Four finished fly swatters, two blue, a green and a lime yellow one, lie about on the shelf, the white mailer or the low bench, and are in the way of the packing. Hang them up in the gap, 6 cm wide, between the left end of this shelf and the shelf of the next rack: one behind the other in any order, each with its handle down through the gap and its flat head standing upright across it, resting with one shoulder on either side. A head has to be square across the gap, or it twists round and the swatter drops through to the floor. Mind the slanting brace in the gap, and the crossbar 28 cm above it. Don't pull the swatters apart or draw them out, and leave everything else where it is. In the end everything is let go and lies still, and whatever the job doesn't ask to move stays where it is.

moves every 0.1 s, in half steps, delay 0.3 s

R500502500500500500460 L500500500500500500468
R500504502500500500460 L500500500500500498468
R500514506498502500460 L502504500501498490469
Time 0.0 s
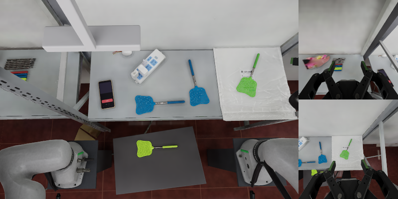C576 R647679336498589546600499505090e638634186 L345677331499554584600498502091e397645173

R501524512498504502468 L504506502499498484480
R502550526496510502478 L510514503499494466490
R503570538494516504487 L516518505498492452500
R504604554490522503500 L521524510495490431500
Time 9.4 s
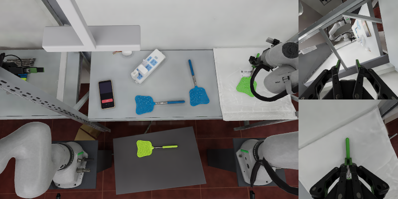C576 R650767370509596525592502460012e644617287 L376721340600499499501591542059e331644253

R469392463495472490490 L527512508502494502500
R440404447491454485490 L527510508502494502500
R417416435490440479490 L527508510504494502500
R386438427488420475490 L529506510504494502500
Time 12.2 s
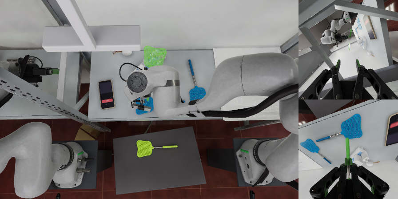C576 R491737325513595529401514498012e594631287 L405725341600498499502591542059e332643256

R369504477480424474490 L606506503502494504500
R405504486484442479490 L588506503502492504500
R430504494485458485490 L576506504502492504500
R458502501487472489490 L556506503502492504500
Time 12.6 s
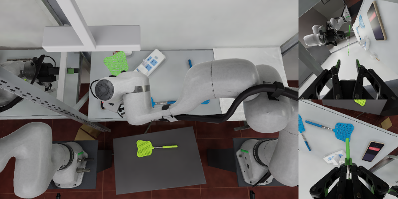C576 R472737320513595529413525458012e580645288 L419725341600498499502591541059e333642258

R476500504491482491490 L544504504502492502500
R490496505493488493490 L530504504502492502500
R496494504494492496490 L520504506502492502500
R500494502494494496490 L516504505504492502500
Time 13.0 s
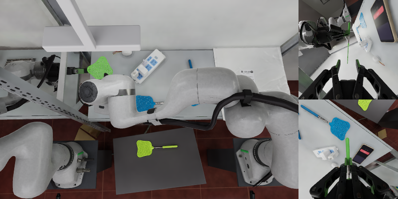C576 R463738319514595527422527444012e572654285 L428725341600499499502591541059e334642261

R502494500494494496490 L514504505504492502500
R502494498494494496490 L514504505502492502500
R504494498494494496490 L512504505502492500500
R504494498494494496490 L512504505502492500500
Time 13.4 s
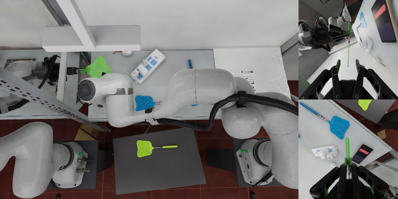C576 R462738320513595527422527443012e571656285 L429725341600499499501591541059e334642261

R504494498494494496490 L512504505502492500500
R504494496494494496490 L512504505502492500500
R504494496495494494490 L512504505502492500500
R504496496495494494490 L512502503502494500500
R504496496494494496490 L508498503
R504496498494494496490 L502496502
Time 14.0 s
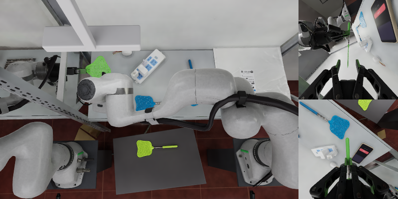C576 R462738320514595527422527443012e571657285 L430726342600500501500591542059e334642261

R504494498494494496490 L498496502
R504494498496494496490 L496498502
R504494498494494496490 L496498502
R504494498494494496490 L496496500
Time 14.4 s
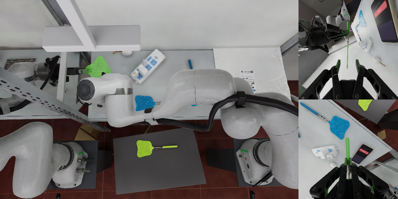C576 R462738319514595527422527443012e571657285 L431726342600500502500591542059e334642261

R504494498494494496490 L496496500
R504496498494494496490 L496496500
R504496498494494496490 L496498502
R502496496496494498490 L496498502
R502496496496496498490 L496498502
R502498496496496498490
R502496496496496498490
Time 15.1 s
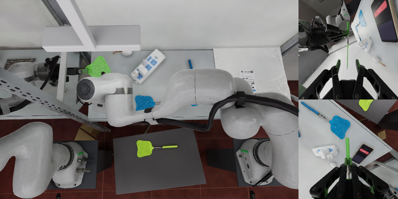C576 R462738320514595527423528442012e571657285 L431726342600500502499591542059e334642261

R502496496496496498490
R502498496496496498490
R502496496496496498490
R502496496496496498490
R504496496496496498490
R504496496496496498490
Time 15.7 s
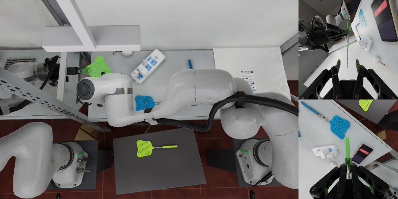C576 R462738320514595527423528442012e571657285 L431726342600499502500591542059e334642260

R504496496496496498490
R504496496496496498490
R504498496496496498490
R504496496
R502498496
R502498496
R502496496
R502496496 L500500498500500502460
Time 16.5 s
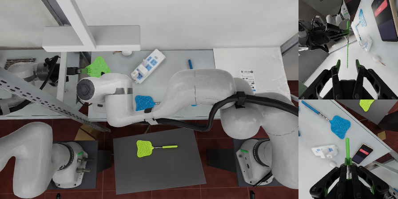C576 R462738320514595527424528441012e571657285 L431726342600499502500591542059e334642260

R502498496 L500500498500500502460
R502498496 L500500498500500502460
R502498496 L500500496500500500460
R502498496 L500500496500500500464
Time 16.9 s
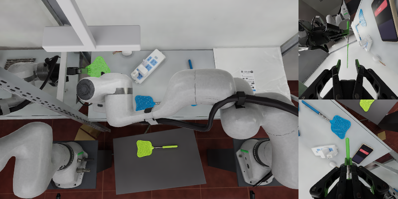C576 R462738320514595527424528441012e571657285 L431726342600499502500590543047e334642260

R502498496 L500502496500500500474
R502498496 L500502498500500500484
R502498494 L500502498500500500494
R500500494
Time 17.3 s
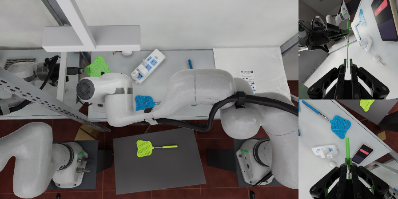C576 R462738320514595527425528441012e571657285 L431726342600499503500590543005e334642260

R500500496
R500500496
R500500496
R500500496
R500500496
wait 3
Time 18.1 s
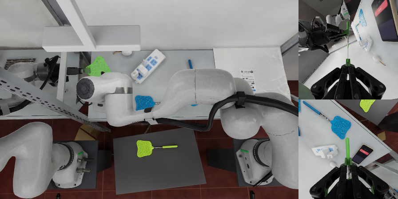C576 R463737320515595526425528441012e571657285 L431726342600499502500591543003e334642260

hold
R500500498500500500533
R500500498500500500533
R500500498500500500532
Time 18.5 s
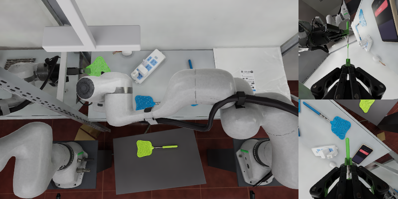C576 R463737319515596525424527440012e571657285 L431726342600499503500591542003e334642260

R500500500500500500523
R502500502500500500514
R502500502500500500505
hold
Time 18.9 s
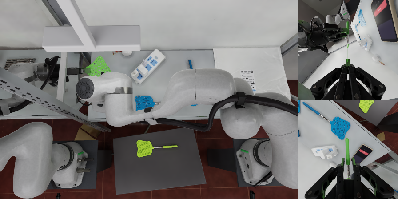C576 R463737319515596525425527440040e571657285 L431726342600500503499590543003e334642260

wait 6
R500496500
R500490498
R502478496 L496496500
R506466495 L492496499
R520454496500502500500 L468494501508502501498
R536444497498504502500 L446490504514502499498
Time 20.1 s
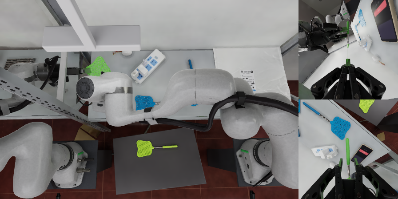C576 R463737319514596525424527440045e571656284 L431726342600500503499590543003e334642260

R567450509498508504500 L401482508524500500498
R599460522496512506500 L371478512532500499498
R635482539495516508500 L344474516540500499498
R661502549495522512500 L332474521544500498498
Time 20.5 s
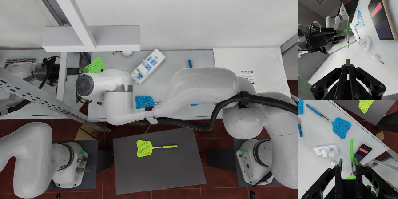C576 R465731320514596524423526441045e575652286 L425726342600501502499588548003e333642257

R684522555495524512500 L335474531552500498498
R698534556495526512500 L340476541560502499498
R706538553497528512500 L349480554570502498498
R707538551497528512500 L354482566578504498498
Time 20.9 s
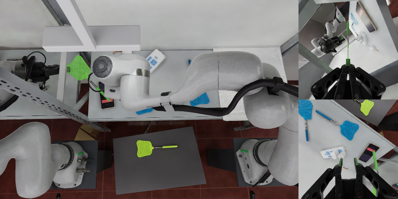C576 R482729330511598517418519446045e589640292 L400724343600502503497575566003e330645250

R703536546497526512500 L360486575585504497498
R699534546495524512500 L363488581589506497498
R693532546495522510500 L393492580580508500498
R689530547495522510500 L421496580574508506498
